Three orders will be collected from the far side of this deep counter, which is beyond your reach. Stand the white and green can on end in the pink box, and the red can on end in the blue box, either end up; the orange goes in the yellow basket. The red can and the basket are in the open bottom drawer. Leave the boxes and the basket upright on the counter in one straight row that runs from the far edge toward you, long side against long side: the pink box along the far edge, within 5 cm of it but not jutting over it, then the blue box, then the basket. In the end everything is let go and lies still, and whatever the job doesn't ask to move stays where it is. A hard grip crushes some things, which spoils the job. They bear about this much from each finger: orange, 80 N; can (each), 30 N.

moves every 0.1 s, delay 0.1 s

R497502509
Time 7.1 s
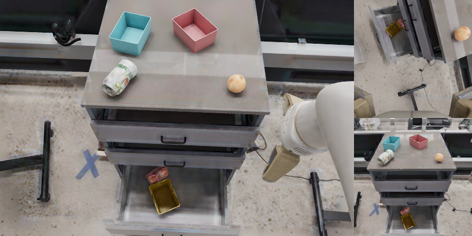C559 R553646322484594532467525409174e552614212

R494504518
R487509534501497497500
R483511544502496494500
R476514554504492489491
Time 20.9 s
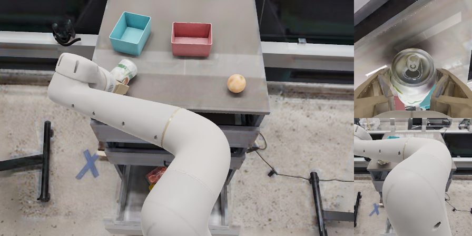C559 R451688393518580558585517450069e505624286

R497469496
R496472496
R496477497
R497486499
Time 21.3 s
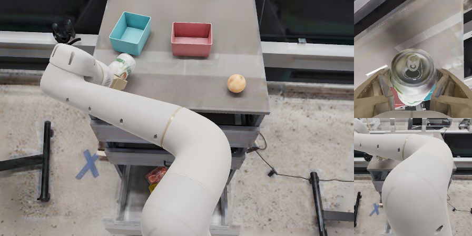C559 R451679392518580557585517450069e505623285

R498492500e496496496
R499496500e496497497
R498496499
R498497499
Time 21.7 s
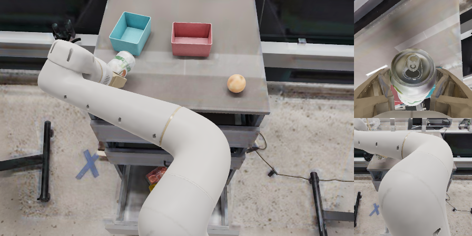C559 R451677392518580557584517449069e505622284

R498497499
R499498500
hold
hold
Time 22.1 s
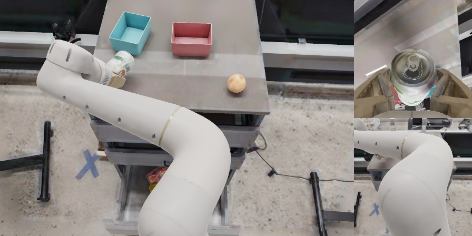C559 R450676392518580558585518450069e505622284

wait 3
R506494505
R512489510500501501490
R522480519502508508490
R530476525505514513490
R534475528507520520490
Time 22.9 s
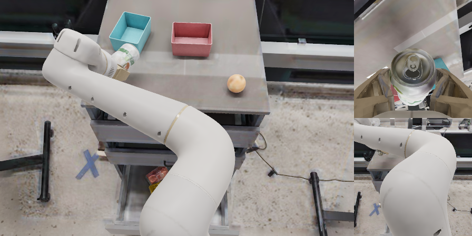C559 R455670396516579559580525445069e507622284

R532477526507524525490
R532479525507526526490
R530480524507525527490
R530482524506524527490
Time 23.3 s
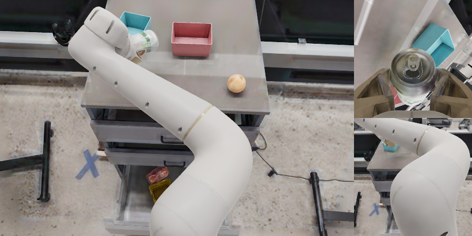C559 R467660406509576564543555428068e512622283

R532482524505524528490
R531484525505524528490
R532485525504524528490
R532488525503523529490
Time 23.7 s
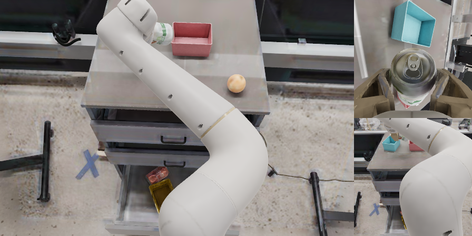C559 R478652415501572569490569428068e516623284

R533489526503522529490
R535491527502522529490
R535493527501522530490
R535499528500521531490
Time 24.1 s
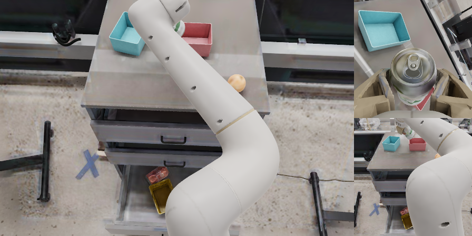C559 R489647425493567574440557443068e520627287

R536502528499520531490
R539509529498520530490
R540513530498520530490
R536525527498515524490
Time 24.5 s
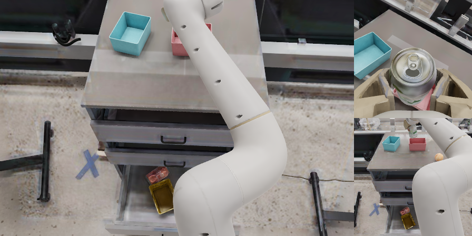C559 R501646435485561577408521465068e525634293

R532534524498511517490
R520540514498506509490
R511542507499502504490
R505536501
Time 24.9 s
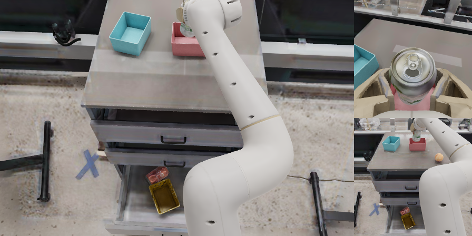C559 R511659443482558579403500478068e530641297

R505528499
R503520499
R503517499
R502513499
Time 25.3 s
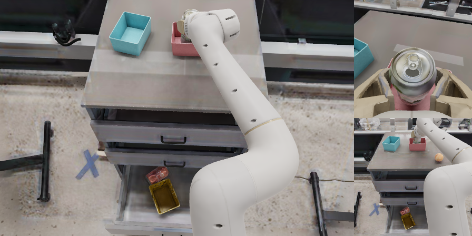C559 R511669443481559579403499478068e533641295

R502511499
R502506499
R503502499
R503501499
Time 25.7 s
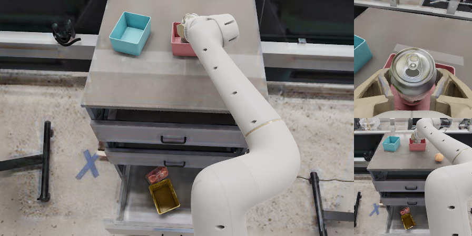C559 R511673443481559579403499478068e534641295

R502501500
R502501500
hold
hold
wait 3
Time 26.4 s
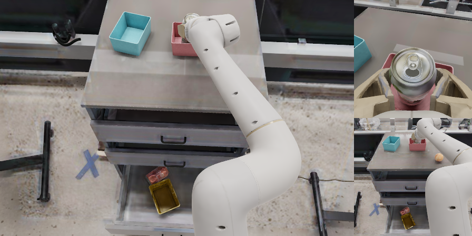C559 R512673443482559579402499478068e534641295

R500501500500500500531
R500501500500500500531
R500501500500500500521
hold
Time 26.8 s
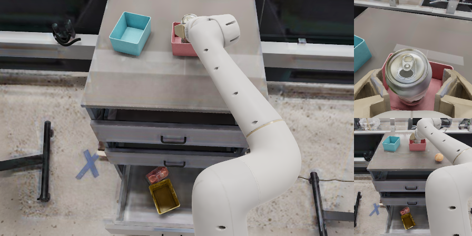C559 R512673443482559579402499478096e534640295

R501494496
R502486491
R503471484
R504462480
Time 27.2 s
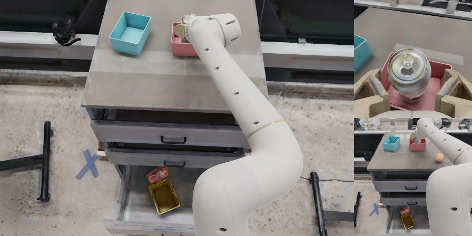C559 R512670441482559579402499478097e534639293

R497456480503495491500
R490456481504490483500
R480463488505486476500
R477470494506483471500
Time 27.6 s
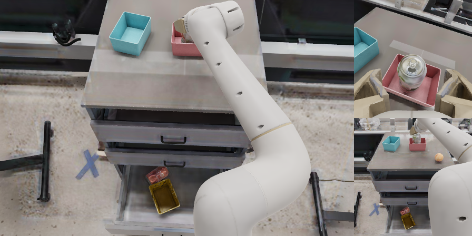C559 R512656433485560578406517469097e533633288

R474478498505481470492
R474481500505481470492
R475485501504482471489
R473488501503482471493
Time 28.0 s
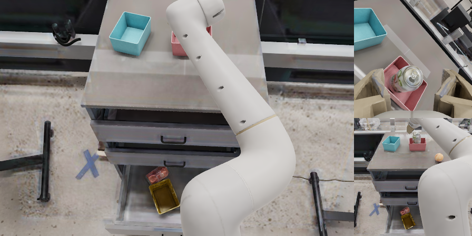C559 R504648433492562578434556449089e526631289

R472491502503481470489
R471496503502481470492
R471499502501481470489
R472501502501481470493
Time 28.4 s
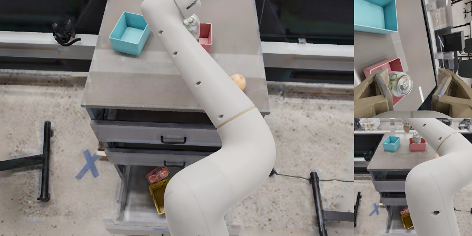C559 R495646434498563578481576438076e518632292

R472505502500481470491
R474508502499481470494
R474511502499481470494
R476512502499481470500
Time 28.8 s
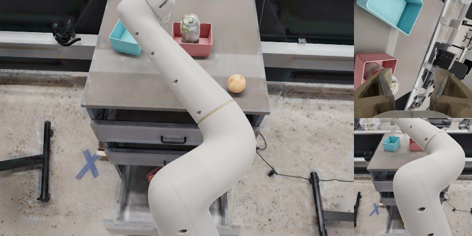C559 R485648435505563577533572439066e511633295

R477515502497481470500
R478516502496481470500
R478517503496481471500
R479518503496481471500
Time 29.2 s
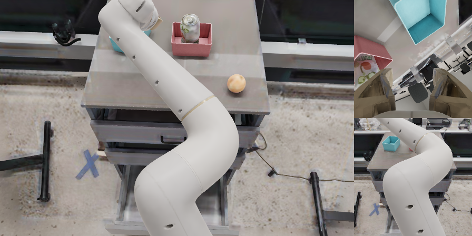C559 R478654436511564576575545451063e504634298

R481523506496483474500
R481528507496486478500
R488526508498491487500
R492522508499496494500
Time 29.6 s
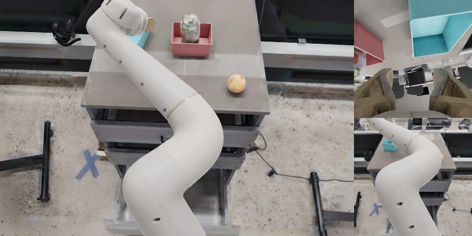C559 R472663439516564575594513469063e498637301

R498511504499499497500
R500504502
R500497500
hold
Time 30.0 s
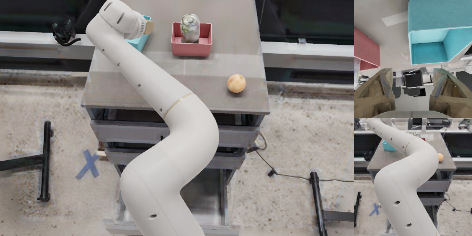C559 R471668440517564575595509470063e496639303

hold
R500506504
R500514507
R502524511
R504528512
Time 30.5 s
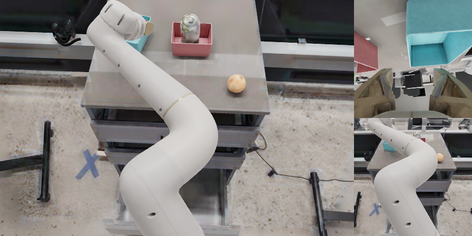C559 R470671442517564575595509471063e496641304

R504527511
R503523509
R503518507500500500473
R503515506500500500473
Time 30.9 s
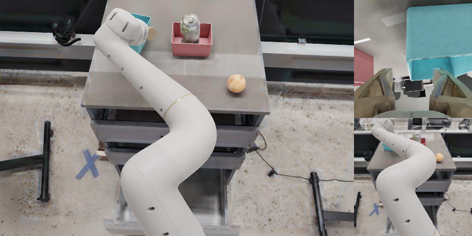C559 R471680446517564575595509471058e496644307

R503512505500500500485
R502510504
R501506503500500500463
R501503501500500500463
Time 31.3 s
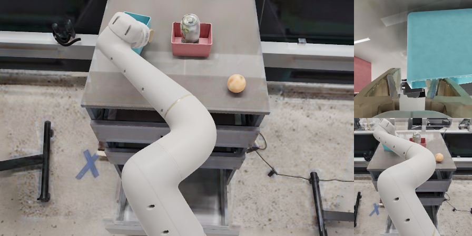C559 R472684448517564575595509471030e496646308

R501501500500500500478
hold
hold
hold
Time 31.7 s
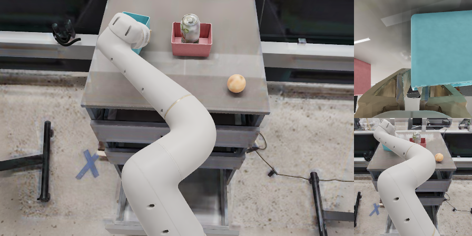C559 R472685448517564575595509471002e496646308

hold
R501495500
R500490500
R500487501
R500487501
R498493501
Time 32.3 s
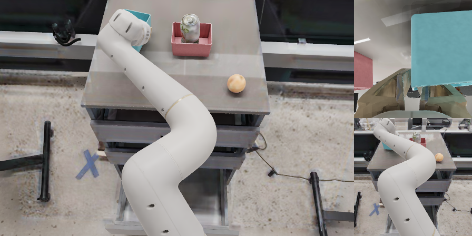C559 R473681448517564575595509471002e496646308

R497497500
R497500500
R497500500
R497499500
R497499500
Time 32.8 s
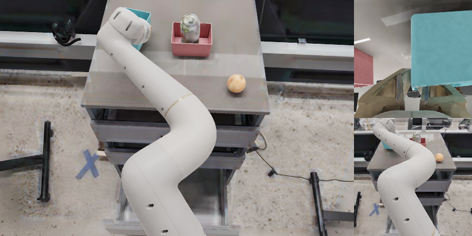C559 R473680448517564575595509471002e495647309

hold
hold
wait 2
R501490499
R501480498
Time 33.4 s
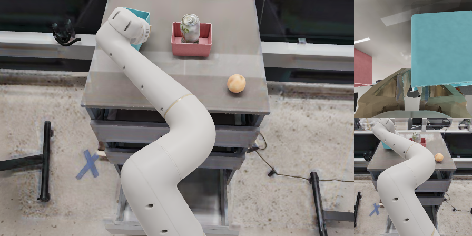C559 R472680448517564575595508471002e495646308

R504469491501502501499
R507464485501504501499
R514462472501511500499
R518465463501518500499
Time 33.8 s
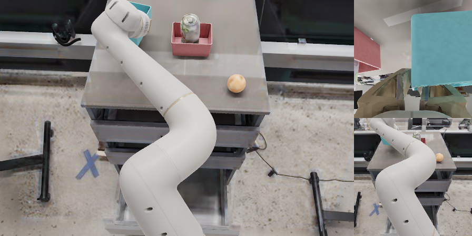C559 R475669443521564574593509465002e495643306

R519472452500524500499
R522477446500530500499
R524484444501531500499
R525490444501531500499
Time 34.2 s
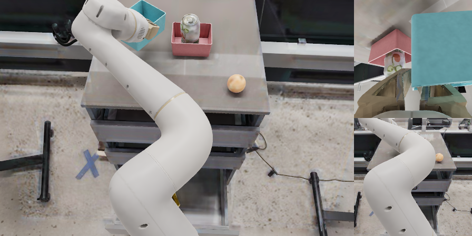C559 R483660426544565562577508436002e492634298

R525496453500527500499
R523500463500522500499e485490487
R528510467500523500499e473491484
R533512468501525498499
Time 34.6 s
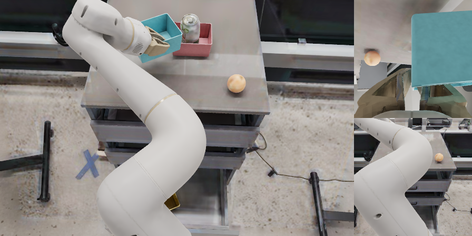C559 R495660404566565537541509409002e487630293

R535523476500526498499
R536533482500527499499
R534534492500521497499
R531533499499515497499e482527518
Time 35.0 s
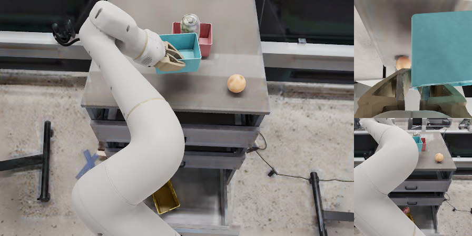C559 R507670395575565512508509401002e475633294

R524529503499509499499e486523515
R518523507501506498499
R511518508500503499499
R508515509
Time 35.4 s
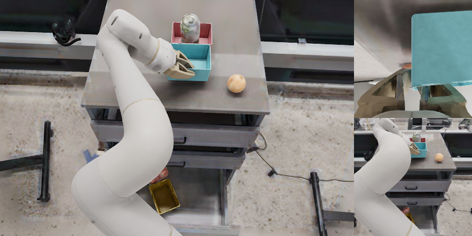C559 R514680396577564503496509400002e470642299

R505511508e488517508
R504509507e485518507
R503503504
R501502502
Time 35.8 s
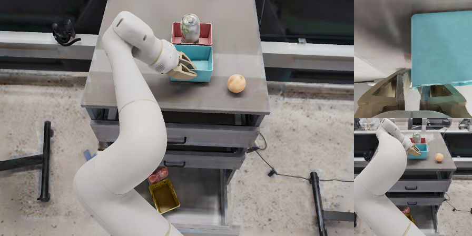C559 R516684398576564502495508400002e467647302

R503500501
R503500501
R502500500
hold
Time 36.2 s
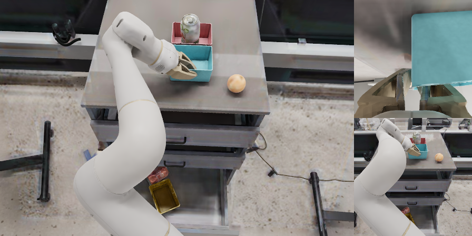C559 R516684399577564502495508400002e467648303

hold
R501500500500500500533
R501500500500500500533
R500501500500500500524
R500501500500500500505e489508500
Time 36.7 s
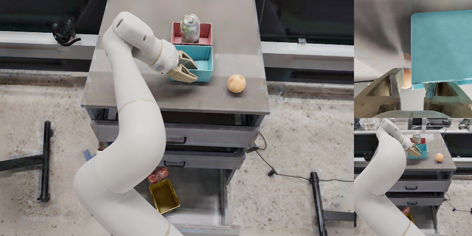C559 R516684399577564502495509400031e466648303

R496492499e488511501
R491482499
R488479500
R491481500
